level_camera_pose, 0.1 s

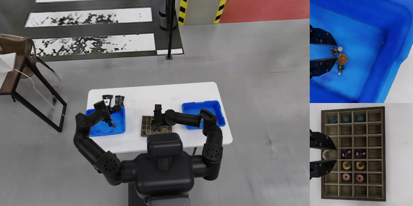R 14 1376 544, 0 100 1, 100 0 -5, 23. L -373 1422 616, -1 100 0, 48 1 -88, 28. Camera 1437, 0 87 50, 100 0 0
R504844386500600501600500495023 L407855404499600500548501412028

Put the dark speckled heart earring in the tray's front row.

R503848385500600501600500495016 L407855404499600500548501412029
